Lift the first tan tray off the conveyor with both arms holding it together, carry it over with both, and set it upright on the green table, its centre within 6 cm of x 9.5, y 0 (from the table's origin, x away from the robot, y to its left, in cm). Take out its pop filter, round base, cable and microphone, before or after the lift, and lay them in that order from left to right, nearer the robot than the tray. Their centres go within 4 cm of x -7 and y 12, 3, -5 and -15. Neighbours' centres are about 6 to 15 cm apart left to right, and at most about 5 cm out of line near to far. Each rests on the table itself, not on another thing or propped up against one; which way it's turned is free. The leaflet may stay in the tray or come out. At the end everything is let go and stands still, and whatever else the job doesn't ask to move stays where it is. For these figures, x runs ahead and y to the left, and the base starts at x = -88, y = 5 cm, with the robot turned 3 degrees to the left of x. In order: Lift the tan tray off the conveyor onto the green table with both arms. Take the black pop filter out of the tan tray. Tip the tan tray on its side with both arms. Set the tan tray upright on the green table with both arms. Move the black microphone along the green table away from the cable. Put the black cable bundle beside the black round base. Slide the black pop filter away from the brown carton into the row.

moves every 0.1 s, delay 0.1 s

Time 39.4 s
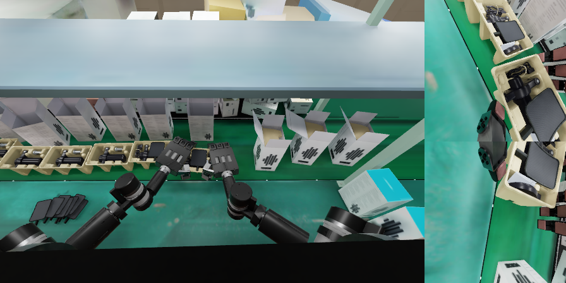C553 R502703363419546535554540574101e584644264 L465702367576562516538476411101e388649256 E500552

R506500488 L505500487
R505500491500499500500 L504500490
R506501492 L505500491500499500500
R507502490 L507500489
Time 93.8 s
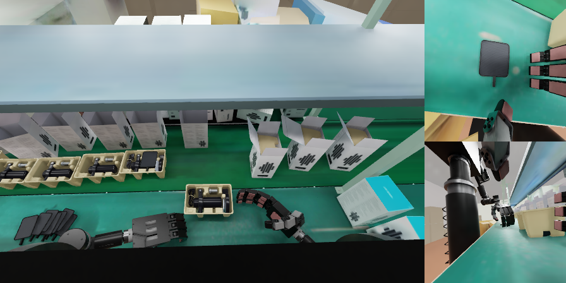C553 R554697296441425530429566525117e639651216 L454723276556555438461451422088e359648211 E500552

hold
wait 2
L494488500499500500506
L487475499499500500506
L485473500501500500508
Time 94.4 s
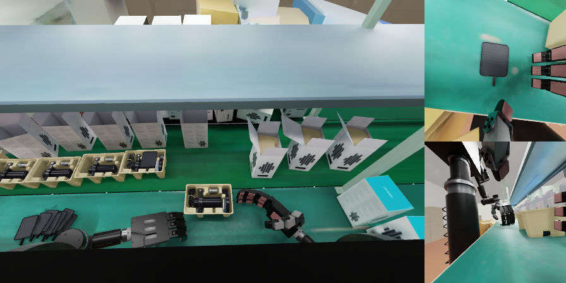C553 R554697296441425530429566525117e639651216 L453719276556554437461450422094e358647210 E500552

L485474499501500500506
L489482501496497496500
L493491503491494493500
L494493503489494492507
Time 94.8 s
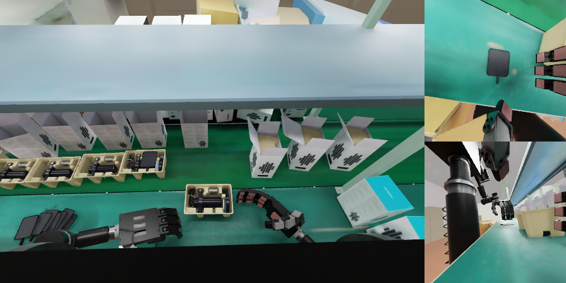C553 R554697296441425530429566525117e639651216 L448709275560549437461449423100e351644208 E500552

L494493503490494491507
L494493504490494491505
L494493503489494492500
L494493504490494492508
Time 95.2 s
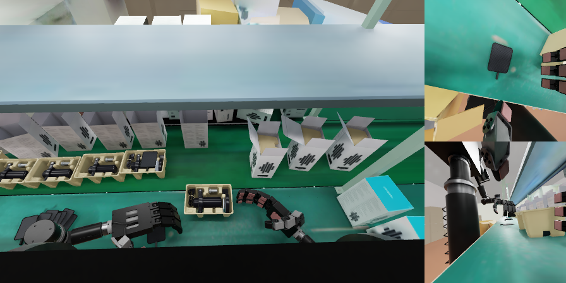C553 R554697296441425530429566525117e639651216 L445706277572529437461442429110e350643208 E500552

L494493504490494491507
L494493503489493491500
L494493503490493492500
L497495505489494491500
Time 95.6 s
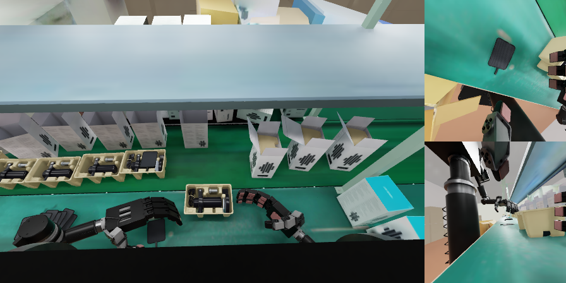C553 R554697296441425530429566525117e639651216 L443702278581509441459437434118e350643208 E500552

L500497506488494491500
L501497507489493491500
L501497507489493490500
L501497506489493490500
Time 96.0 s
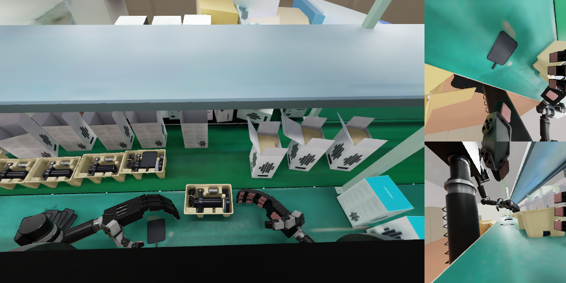C553 R554697296441425530429566525117e639651216 L443700281586486450455433441118e352644209 E500552

L501497506489493491500
L501497506488493491500
L501497506489493490500
L501497506489493490500
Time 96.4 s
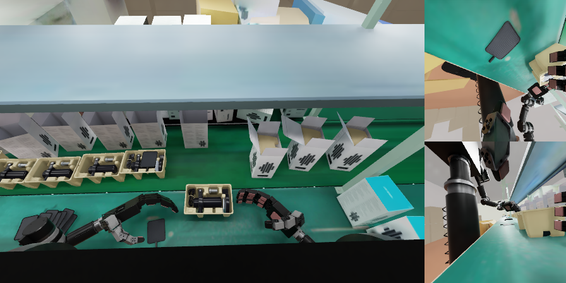C552 R554697296441425530429566525117e639651216 L443698284587465464450430448118e356646209 E500552

L502497507488493491500e505503502
L501498506488494491500e504502501
L501497506489494490500
L504499507489493491500
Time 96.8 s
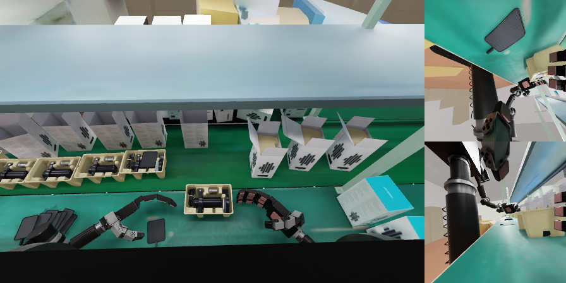C552 R554697296441425530429566525117e639651216 L443697286582447481444430455118e359647209 E500552

L506502506490494492500
L504502503495497495500
L504501503495497496500
L506500505493496494500
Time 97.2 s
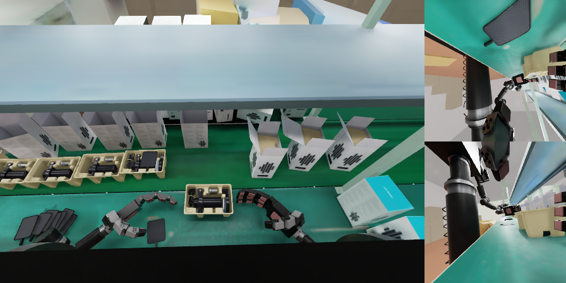C552 R554697296441425530429566525117e639651216 L445697289577436494440431459118e364649209 E500552

L505501503494496495500
L504501503494496495500
L504501503494497495500
L504501504495497496500
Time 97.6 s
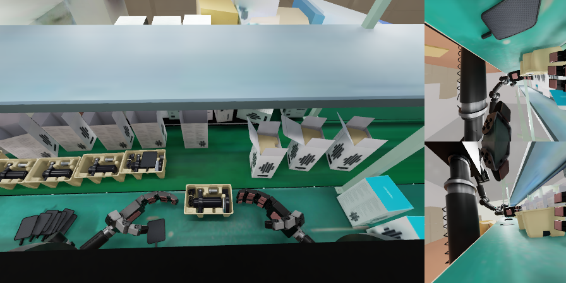C552 R554697296441425530429566525117e639651216 L447697290572431504437433462118e367650209 E500552

L504501503495497496500
L503501502496498496500
L503501502496498497500
L503501503496497497500
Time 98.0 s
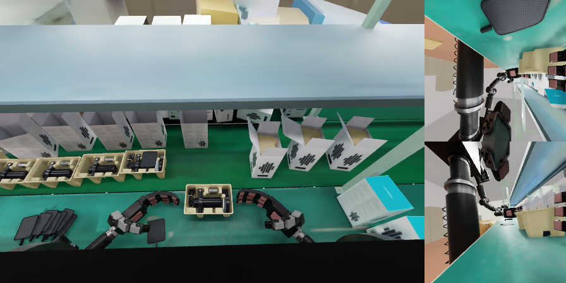C552 R554697296441425530429566525117e639651216 L448697292566426513434434464118e370650209 E500552

L502501501497498497500
L502501501497499498500
L502500502497498498500
L502500501
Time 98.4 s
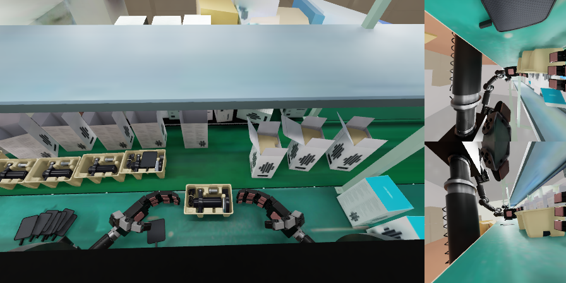C552 R554697296441425530429566525117e639651216 L449698293563425518432435465118e371651208 E500552

L501501501498499498500
L501501502498499498500
L502500501498499498500
L502500501497498498500
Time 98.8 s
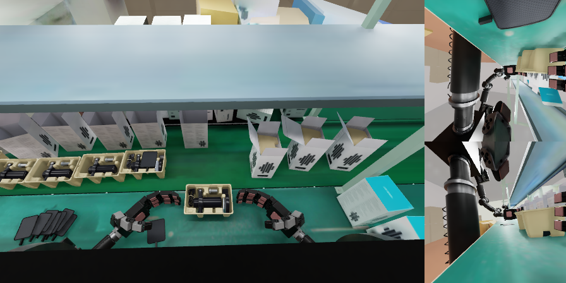C552 R554697296441425530429566525117e639651216 L450698294560423522431436466118e373651208 E500552

L502501502498498498500
L502501501498499498500
L502501502497499498500
L502500501498499498500
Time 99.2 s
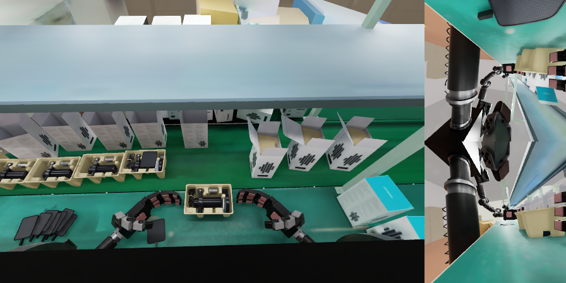C552 R554697296441425530429566525117e639651216 L450698294558422526430437466118e374651208 E500552

L501500501498499498500
hold
hold
hold
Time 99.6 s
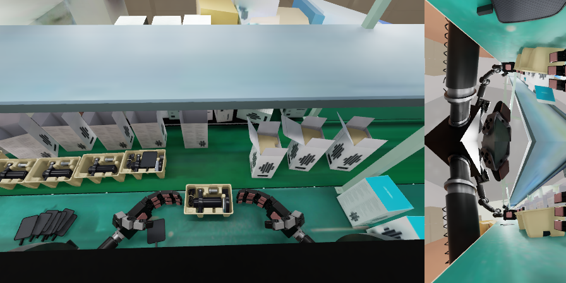C552 R554697296441425530429566525117e639651216 L451698295555421528429438467118e375652208 E500552

hold
R497502500499500501500 L503502500
R494503501 L505503500
R494502501 L505503500
R495502501 L504503500
R495503501 L504503500
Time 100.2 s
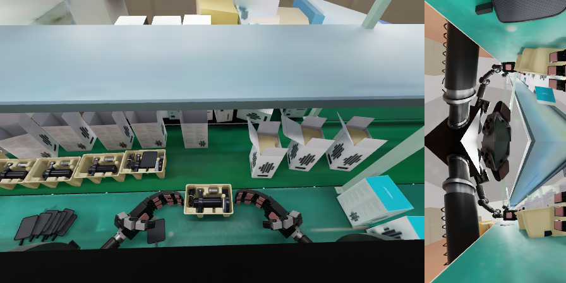C552 R552698296442425531429565525117e638651217 L453699295555421529429438467118e377652208 E500552

R495502500 L504502500
R496501500500501500500 L503502501
R496502501 L503502501
R497502501 L503502500
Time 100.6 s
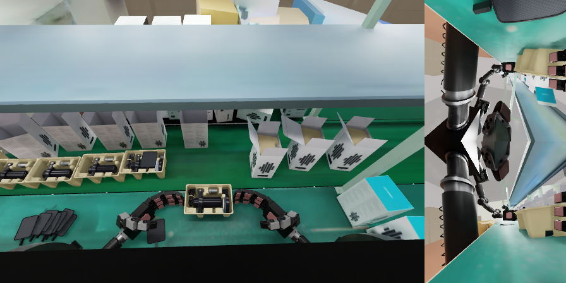C552 R550699296442425531429566525117e636652217 L454700295555421529429438467118e378652209 E500552

R497501501 L503502500
R498501500 L502501500
R498501500 L502501500
R498501500 L502501500
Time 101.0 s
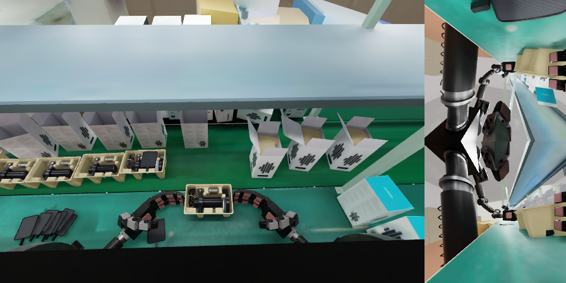C552 R549700296442425531429566525117e635652218 L455700295555421529428438467118e379652210 E500552

R498500500 L502500500
R497500500 L503500500
R497500500 L503500500
hold
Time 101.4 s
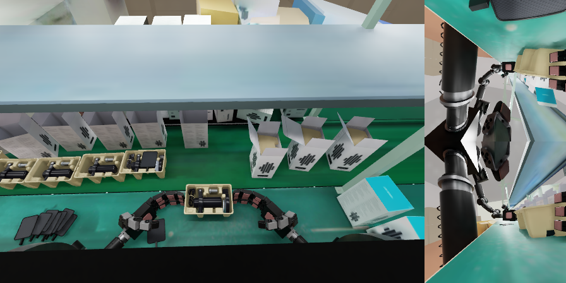C552 R548700296442425531429566525117e634652218 L456700295555421529429438467118e379653210 E500552

R498500500 L502501499
R498500500 L503501499
R498500500 L503500500
R497501500 L502500500
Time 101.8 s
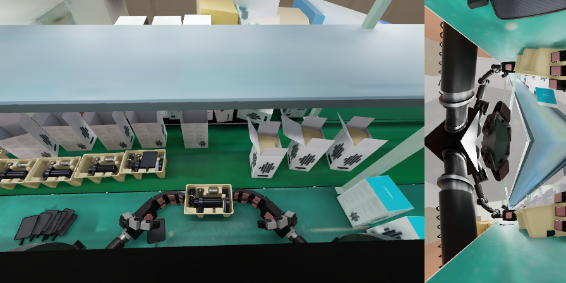C552 R547700297442425531429566525117e634652218 L457700295555421529429438467118e380653210 E500552

R497501500 L503500499
R498500500 L503500499
L501501500
hold
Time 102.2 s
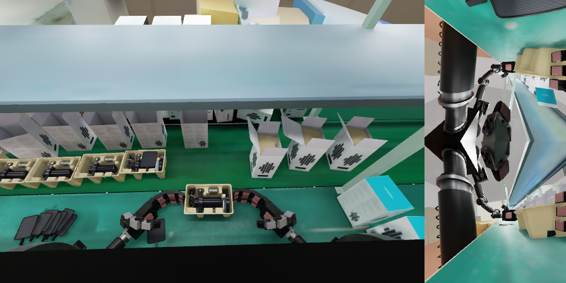C552 R547700297442425531429565526117e633652218 L457700295555421529429438467117e380653210 E500552

hold
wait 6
R499497498 L501497498
R499493496 L501493496
R499490488 L500490488
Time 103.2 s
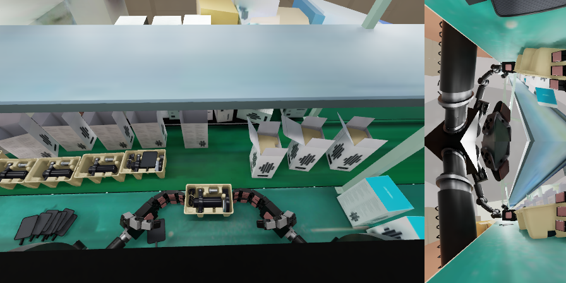C552 R547699297442425531429566526117e634652217 L458700295555422529429438467117e380653209 E500552

R500488481 L500488481
R500493483 L501493482
R500499486 L500499485
R500500486 L500500486
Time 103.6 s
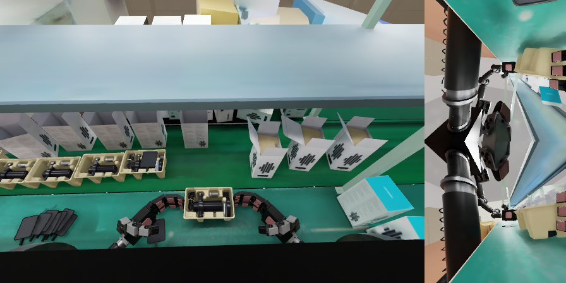C552 R547695290442425531429566526117e637650210 L458696288555422529429438467117e378651201 E500552

R500500487 L500500486
R500500490 L500501489
R500500490 L500501489
R500500488 L501500487500499500500
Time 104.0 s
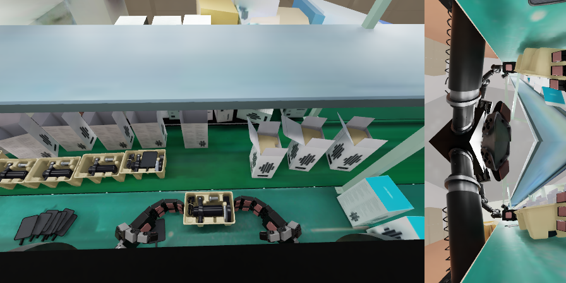C552 R547695285442425531429566525117e637649206 L458696283555422529429438467117e378649197 E500552

R500500487 L501500486
R500500487 L500500486
R500500490 L500500490
R500501490 L500500489
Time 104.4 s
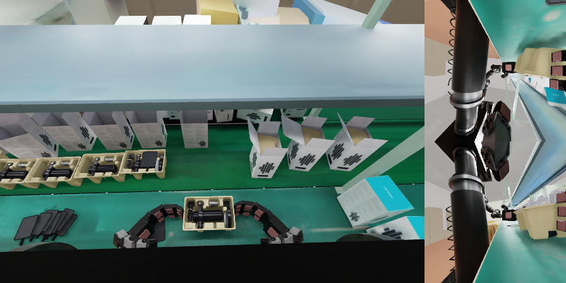C552 R547695280442425531429566525117e637648203 L458696278555422529429438467117e378648193 E500552

R500501488 L500500487
R500500487 L500501486
R500500487 L500501486
R500500490500499501500 L500500490
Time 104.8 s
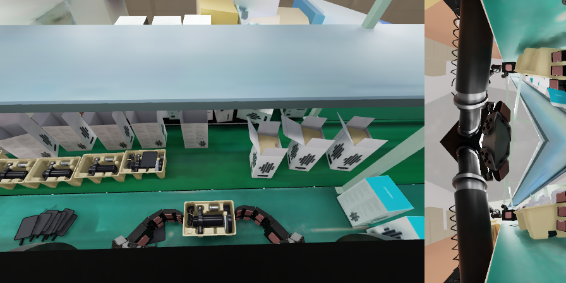C552 R547695274441425531429566525117e637647200 L459696272555422529429438467117e379647189 E500552

R500500490 L501500490
R499501488 L501500487
R499501487 L500500486
R500500488 L500500488
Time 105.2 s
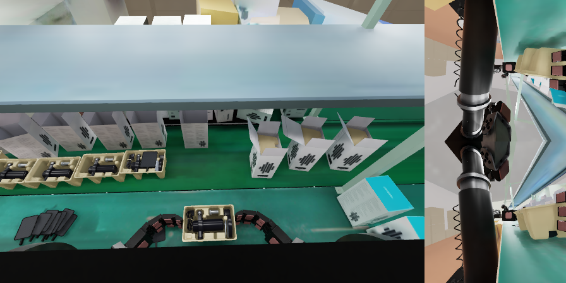C552 R548696269442425530428565525117e637646197 L459696267555422529429438466118e379645186 E500552

R500500489 L501500489
R500500491 L501501490500499500500
R500500492 L500501491
R499500492 L500500492
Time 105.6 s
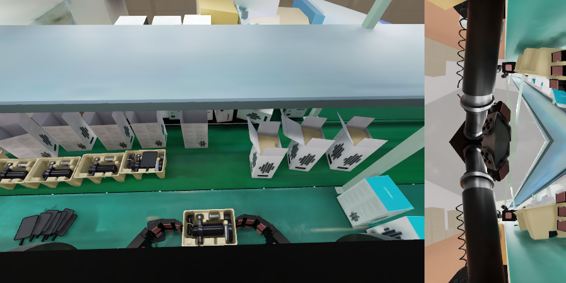C552 R548696265442425530428565525117e637645195 L459696262555422529430438466118e380644184 E500552

R499500493 L500500493
R500500494 L500500493
R500501494 L500500494
R500501495 L500500495
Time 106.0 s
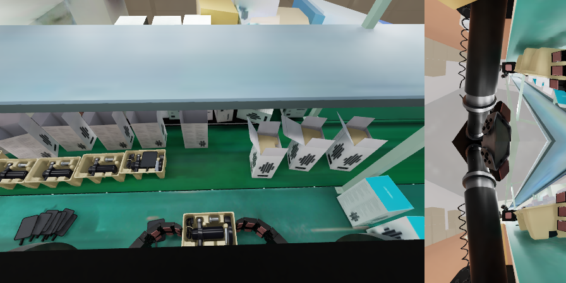C552 R548696262442425530428565525117e637644193 L459696259555422529430438466118e380643182 E500552

R500500496 L500500495
R500500496 L500500495
R500500496 L501500496
R500500497 L501500498
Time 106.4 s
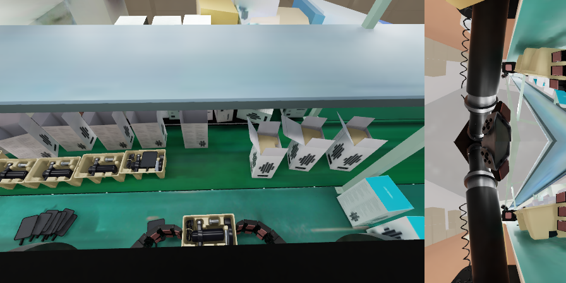C552 R548696260442425530428565525117e637644192 L459696257555422529430438466118e380643181 E500552

R499501497 L500501498
R499501497 L500501497
R500501498 L500501497
R500501498 L500501498
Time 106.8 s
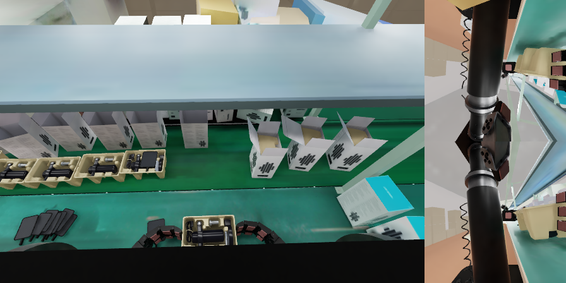C552 R548696259442425530428565525117e636643192 L459697256555422529430438466118e380643180 E500552

R500501498 L500501498
R500501498 L500501498
hold
R500501499 L500501499
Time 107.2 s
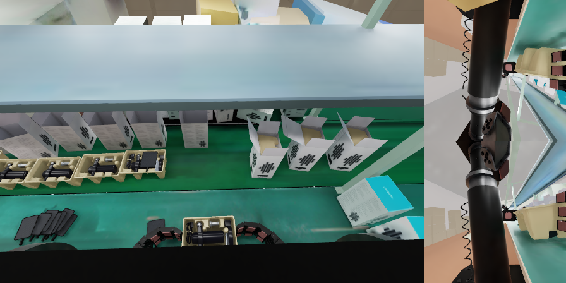C552 R548696258442425530428565525117e636643192 L459697255555422529430438466118e381643180 E500552

R500501498 L500501498
R499501498 L501501498
R499501498 L501501498
R500501498 L500501498
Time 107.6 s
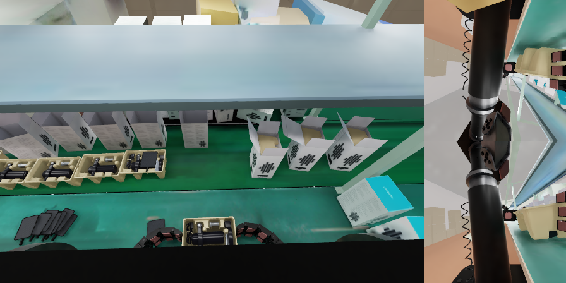C552 R548697258442425530428565525117e636643192 L459697254555422529430438466118e381643180 E500552

R500501497 L500501498
R500501498 L500501498
hold
hold
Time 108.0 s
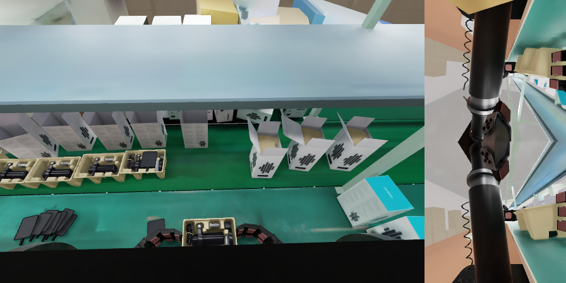C552 R548697257442425530428565525117e636643191 L459698254555422529430438466118e381643180 E500552

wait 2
R499500500 L501500500
R498501500 L502501500
R498501500
R498500500 L502500500
hold
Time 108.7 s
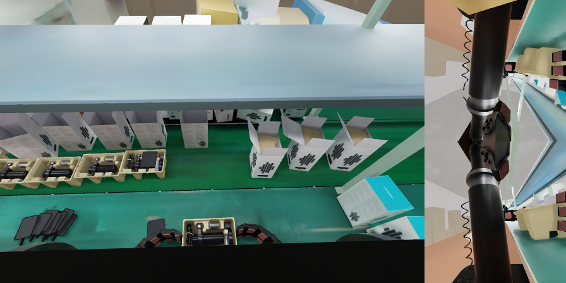C552 R548698257442425531428565525117e635644192 L460698254555422530430438466118e381643180 E500552

hold
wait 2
R499499500499499500500 L500499501499500500500
R499498502498499500500 L500498502
R500497503497500500500 L501497503497500500500
